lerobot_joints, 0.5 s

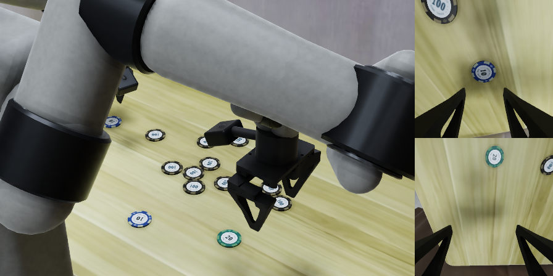R joints -54 73 -75 -141 -7 59 -58, 304 -189 135, -1 -2 -100, 100 -2 -1, 89. L joints -51 52 -64 -78 -19 -2 -61, 469 303 45, 1 1 -100, -94 34 -1, 53. Camera -343 -554 768, 66 49 -57, 60 -80 0
{"right_j1.pos": -54.2, "right_j2.pos": 73.1, "right_j3.pos": -74.9, "right_j4.pos": -140.6, "right_j5.pos": -7.0, "right_j6.pos": 59.0, "right_j7.pos": -58.2, "right_grip.pos": 99, "left_j1.pos": -51.1, "left_j2.pos": 51.6, "left_j3.pos": -64.1, "left_j4.pos": -78.4, "left_j5.pos": -19.2, "left_j6.pos": -2.1, "left_j7.pos": -61.5, "left_grip.pos": 59}

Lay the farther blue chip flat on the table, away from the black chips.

{"right_j1.pos": -54.1, "right_j2.pos": 73.6, "right_j3.pos": -75.0, "right_j4.pos": -140.7, "right_j5.pos": -7.0, "right_j6.pos": 58.7, "right_j7.pos": -57.8, "right_grip.pos": 99, "left_j1.pos": -50.5, "left_j2.pos": 50.2, "left_j3.pos": -64.2, "left_j4.pos": -77.3, "left_j5.pos": -19.5, "left_j6.pos": -1.8, "left_j7.pos": -61.6, "left_grip.pos": 60}
